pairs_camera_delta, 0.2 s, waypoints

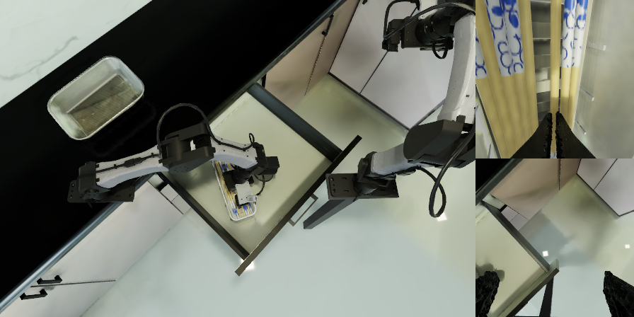R 412 -284 727, -2 -9 100, 100 -2 2, 94. L -26 106 1099, -34 46 82, -87 18 -46, 6. Camera 894, -1 -36 -93

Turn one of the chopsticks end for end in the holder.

R: position x=+0 y=+0 z=+0 | L: position x=-1 y=-20 z=-50 rotation rx=+0.3 ry=+0.1 rz=-0.1 grip=-3
